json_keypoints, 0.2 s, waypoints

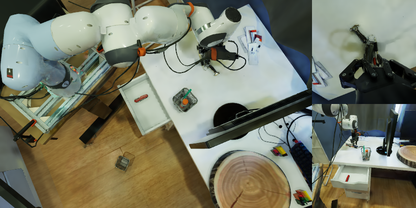R 441 600 36, -3 -2 -100, -79 -61 3, 46. Camera 526 42 1038, -13 16 -98, 78 63 0
{"arm": {"points": [443.9, 601.8, 156.4, 467.0, 619.9, 35.5, 414.5, 579.6, 37.5]}}

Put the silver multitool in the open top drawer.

{"arm": {"points": [444.1, 606.2, 146.8, 469.6, 626.4, 26.6, 417.5, 585.8, 26.9]}}
